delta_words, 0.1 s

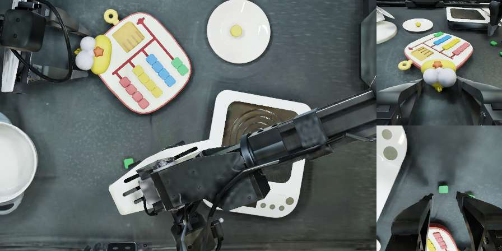R 55 853 -61, 0 100 1, -92 0 -40, 30. L -60 866 104, 88 46 -14, -14 -5 -99, 50. Camera 884, 11 99 0, 99 -11 0

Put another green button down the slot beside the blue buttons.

R right 1 down 12 near 2 tipaway 0 open 1 L right 0 tipaway 0 close 36
